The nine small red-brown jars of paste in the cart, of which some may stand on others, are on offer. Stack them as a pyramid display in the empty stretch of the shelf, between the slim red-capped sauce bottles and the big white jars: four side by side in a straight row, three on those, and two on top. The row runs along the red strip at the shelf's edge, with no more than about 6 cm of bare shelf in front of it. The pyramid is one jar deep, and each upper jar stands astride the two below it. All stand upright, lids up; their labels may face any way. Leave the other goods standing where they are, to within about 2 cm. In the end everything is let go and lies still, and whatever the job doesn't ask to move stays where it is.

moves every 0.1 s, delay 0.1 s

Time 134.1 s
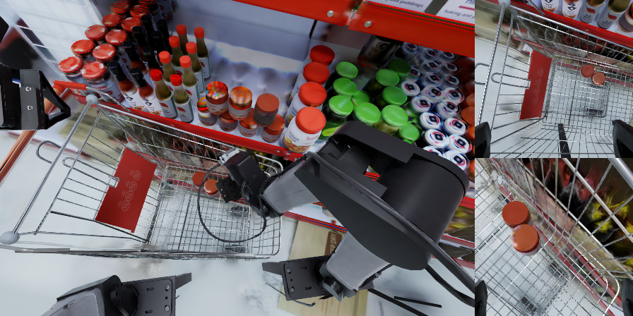C563 R499657312470580552582494557091 L424564298495587550600502507087

R469524511509491507500
R471517511508492507500
R470515512508492508500
R471516513508492508500
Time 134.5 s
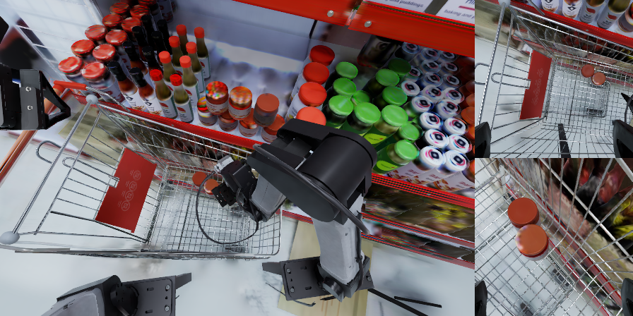C563 R494669312465578552578494562091 L424564298495587550600502507087

R472526511507491506500
R478522506506492505500
R479522506506493505500
R478523507506493505500
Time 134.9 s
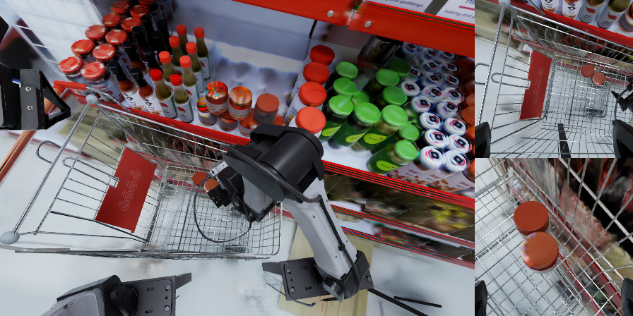C563 R489680314459575552574495567091 L424564298495587550600502507087

R477530508506493504500
R482524505505493503500
R485523505504494503500
R486521507504495503500
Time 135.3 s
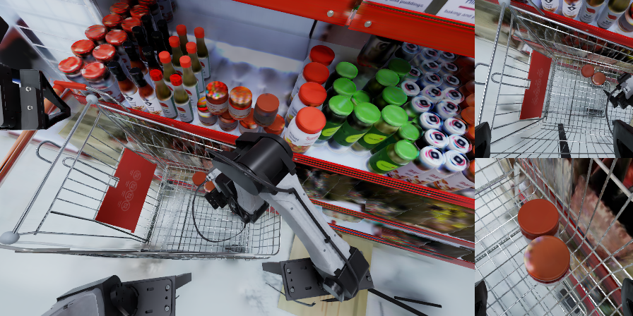C563 R484691315455573552571495570091 L424564298495587550600502507087

R486522508504496502500
R491516505503496501500
R494513504502497501500
R494511504502498501500
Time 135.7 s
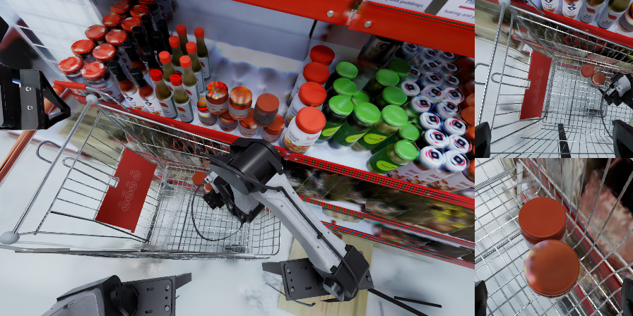C563 R481698317452571551569495572091 L424564298495587550600502507087

R495512504
R497511503
R498509503
R497508503
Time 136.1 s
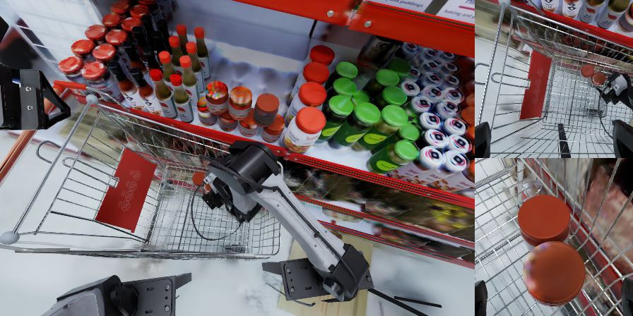C563 R480702318451570551569495572091 L424564298495587550600502507087

R498508504
R499509503
R500508502
R500505501
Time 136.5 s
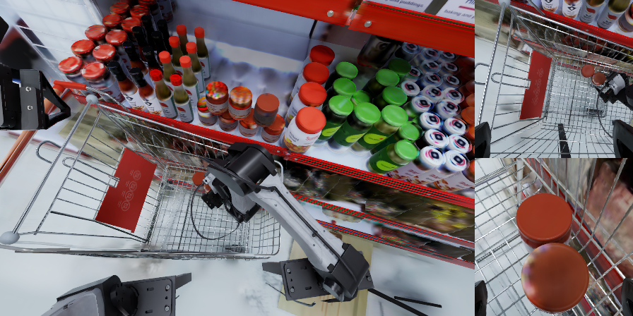C563 R479704319451570552569495573091 L424564298495587550600502507087

R499502501
hold
hold
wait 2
R501505502500499499500
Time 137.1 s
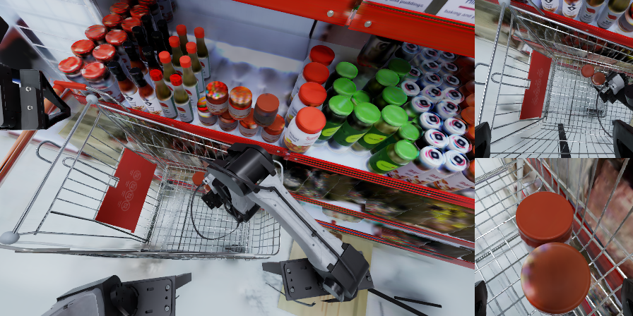C563 R479705319451570552568494573091 L424564298495587550600502507087

R502509503
R501515504
R501520505
R500523505
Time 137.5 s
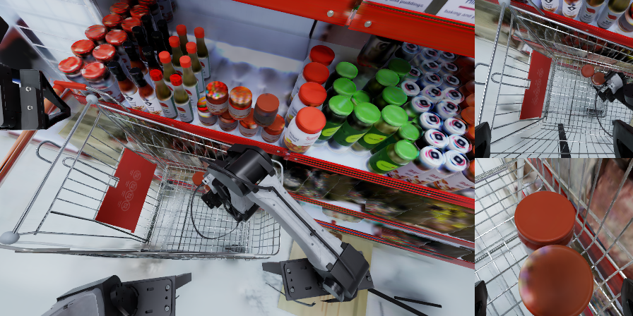C563 R478708320450570552567494574091 L424564298495587550600502507087

R499525506
R499524505
R500524505498500498500
R502520503497500497500
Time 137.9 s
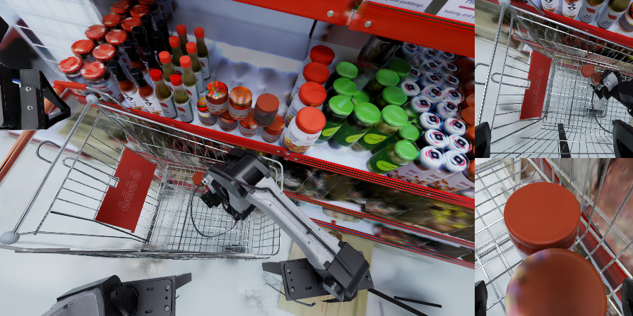C563 R476714322449569552567494574091 L424564298495587550600502507087

R502517502497500497500
R504512500498500498460
R504508499498500498460
R505506497498501498465
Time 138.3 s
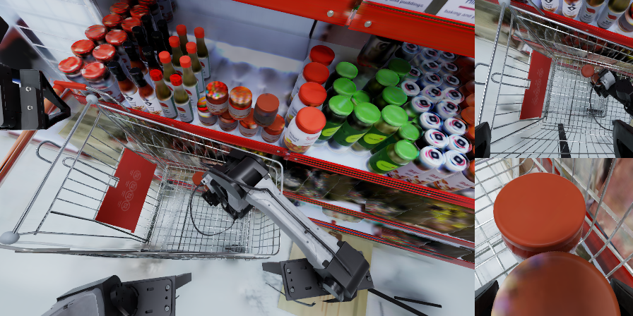C563 R475718323449569552567494574069 L424564298495587550600502507087

R505506497498501498477
R505506497498501498477
R505506497498501498477
R500488502500502501490
R495470506502503503490
R494454506503505504490
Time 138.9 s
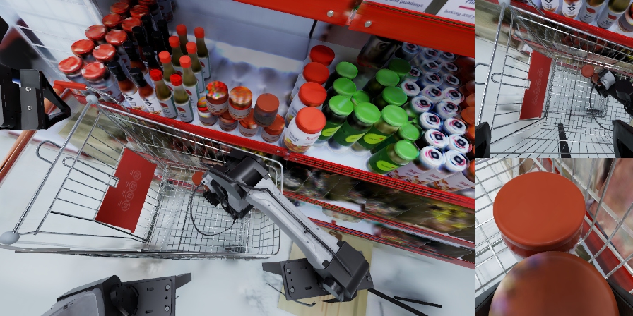C563 R476718323450569551567494574064 L424564298495587550600502507087

R489439511505506505490
R483420519508509508490
R476426525510507510490
R477419524510509511490
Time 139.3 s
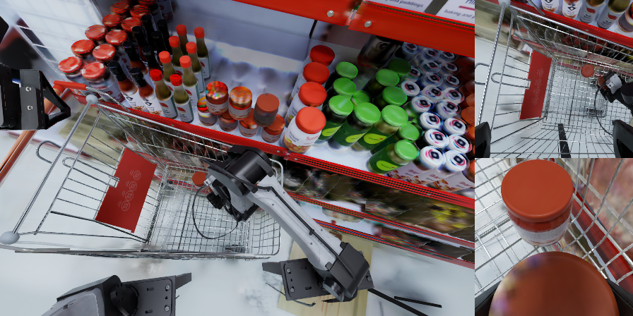C563 R481712319455574549569494572064 L424564298495587550600502507087

R483415520509512510490
R490431514507511508490
R489425514507512508490
R489419516508514509490
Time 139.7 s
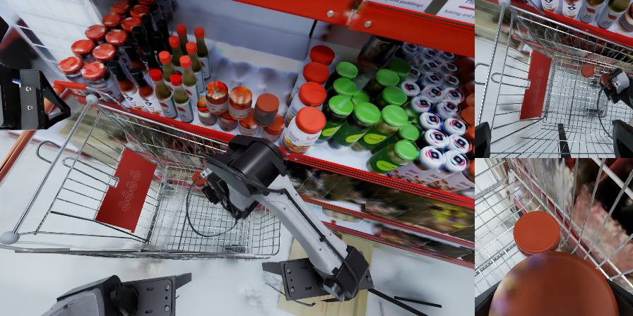C563 R479694320456572555574494567064 L424564298495587550600502507087

R496408512506517508490
R492423514507514509490
R493422515508515509490
R500424511506517507490
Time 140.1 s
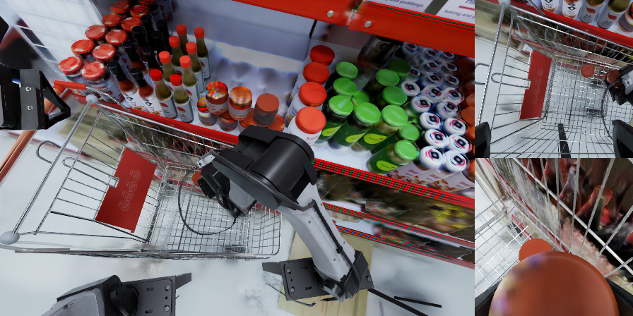C563 R477673321460568561581495559064 L424564298495587550600502507087

R506415507504519505490
R501428510506515506490
R500424512507516507490
R503425510506517506490
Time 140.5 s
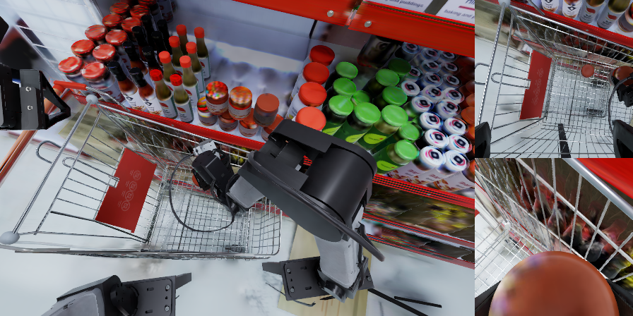C563 R478654322465566567587497549064 L424564298495587550600502507087

R503414510505518506490
R497422514508515508490
R499416515509516509490
R507418511507518507490
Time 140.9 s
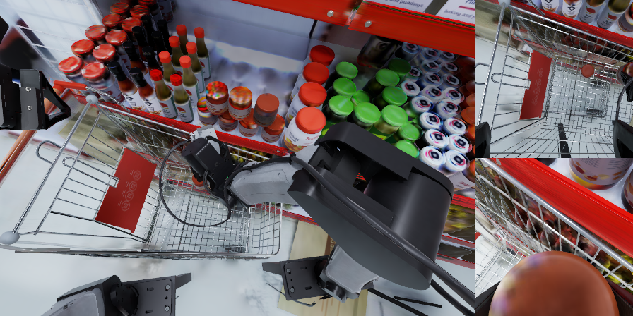C563 R478638323472565571592498538064 L424564298495587550600502507087

R514410509505520505490
R510421509507517506490
R512416510508518506490
R520418511507520504490
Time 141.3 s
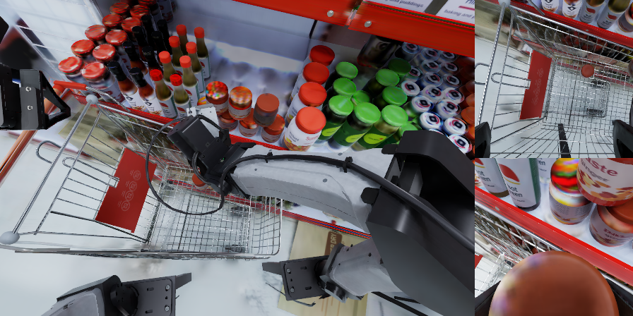C563 R479622325479565574596499528064 L424564298495587550600502507087

R526410514506522503490
R522421513508518505490
R528422520509521504490
R536427527507524501490
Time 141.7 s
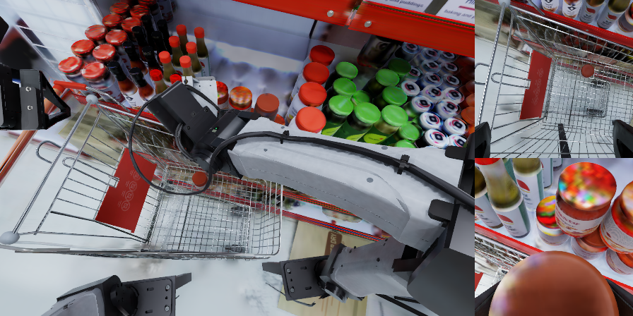C563 R481603328490564576599500514064 L424564298495587550600502507087

R532440525506521501490
R531444533507521501490
R533455534506521499490
R531462539505520499490
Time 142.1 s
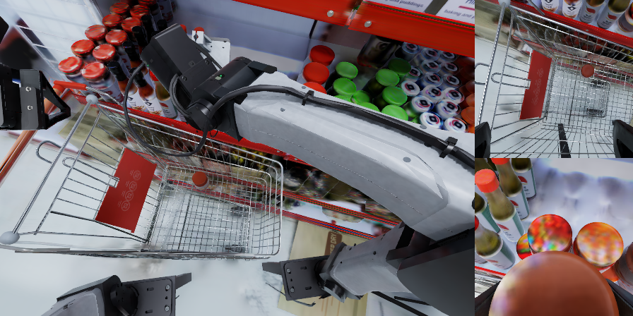C563 R487589337502563577600500497064 L424564298495587550600502507087

R530464538507518500490
R527468530507515501490
R521473524508512501490
R515476520508510501490
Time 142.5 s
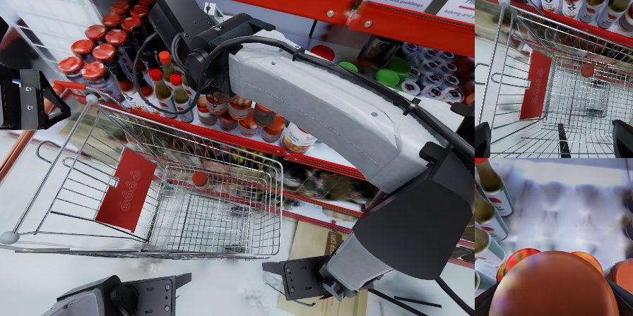C563 R493586348513565575599499484064 L424564298495587550600502507087

R513478518509509502490
R512477517509509502490
R511474513510508502490
R509473512510507503490
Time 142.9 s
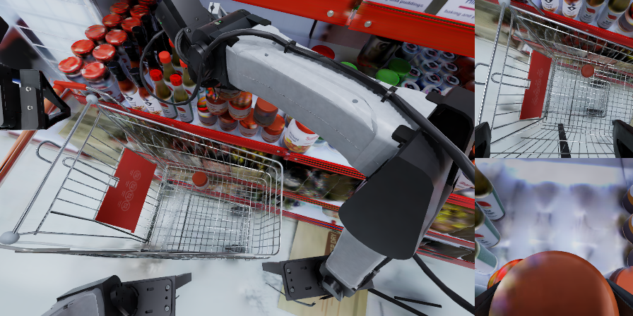C563 R494589352516566573598497481064 L424564298495587550600502507087

R508474509510506503490
R507476510510506503490
R506479511510506503490
R506480511510506503490
R506478510510506503490
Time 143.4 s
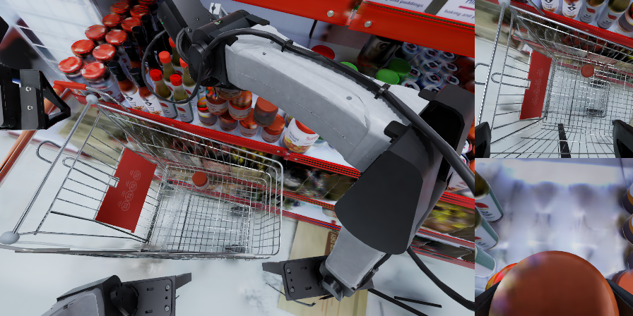C563 R494590353517566573598497480064 L424564298495587550600502507087

R507476508510505503490
R507476507510505503490
R507476507510505503490
R508476506510505502490
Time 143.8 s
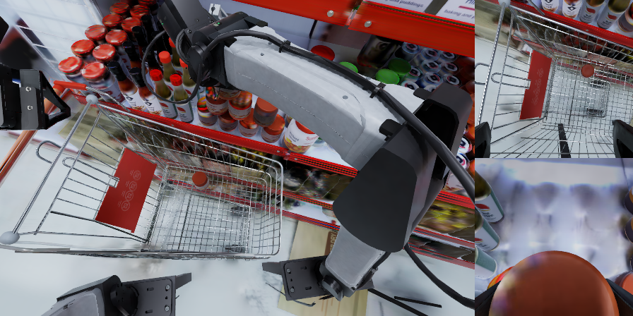C563 R494590354517566574598498480064 L424564298495587550600502507087

R508475506509505502490
R508475506509505502490
R508474506509505502490
R508475506509505502490
R508474506509505502490
R508475506509505502490
R508474506509505502490
R508474506509505502490
R508475506509505502490
R508475506509505502490
R508474506509505502490
R508475506509505502490
R508474506509505502490
R508474506509505502490
R508474506509505502490
R508474506509505502490
R508474506509505502490
R508475506509505502490
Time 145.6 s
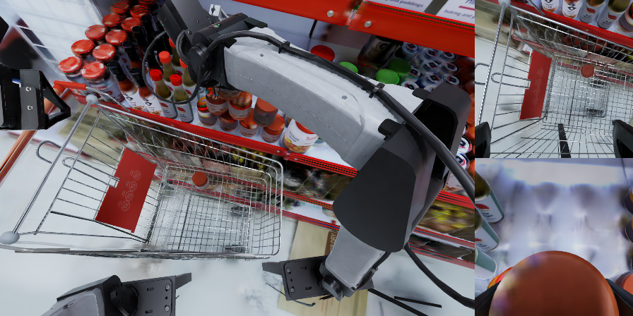C563 R494590354517565574598498479064 L424564298495587550600502507087

R506476505509504503490
R504478503507503503490
R502480502506502503490
R502482500505502503490
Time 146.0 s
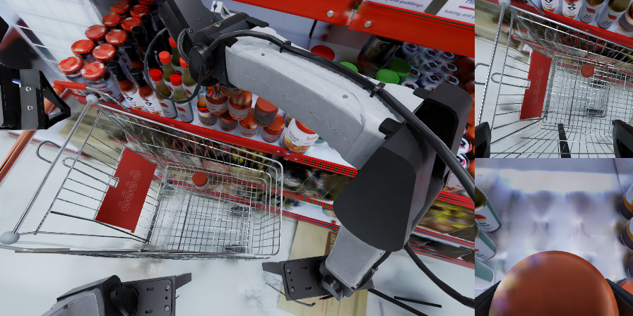C563 R495589355519563575597498477064 L424564298495587550600502507087

R502482500505502503490
R499487501503500503490
R497492501502497503490
R495498503501497503490
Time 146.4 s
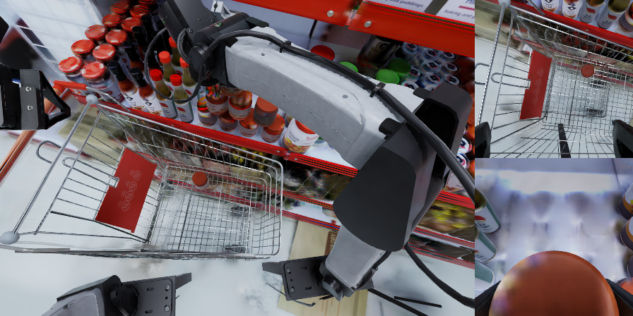C563 R496589355520562576597498476064 L424564298495587550600502507087

R494505504501497504490
R494513504500497503490
R494520503498496501490
R494518502498496501490
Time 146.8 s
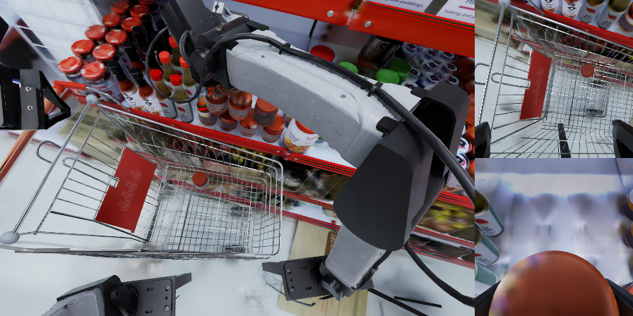C563 R495590357518562577597501476064 L424564298495587550600502507087

R493514502499497501490
R494511502499497501490
R494510501499497501490
R494508498498497500529
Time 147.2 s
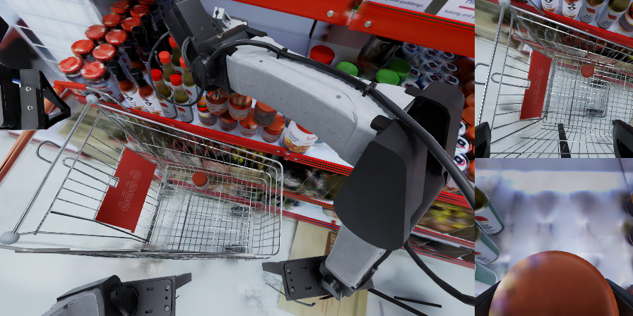C563 R495592357517562577597501477064 L424564298495587550600502507087

R495507494496497499529
R495506494496497499523
R497508493495497498500
R498502487494497498500
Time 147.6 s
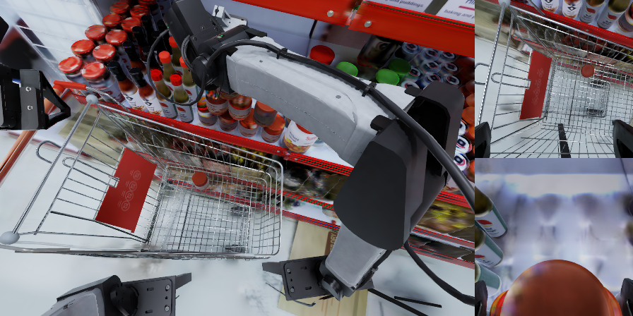C563 R494592358517561578597503477091 L424564298495587550600502507087

R498496480493497497500
R497489473494497497500
R495484467494497497500
R495498462494497496500
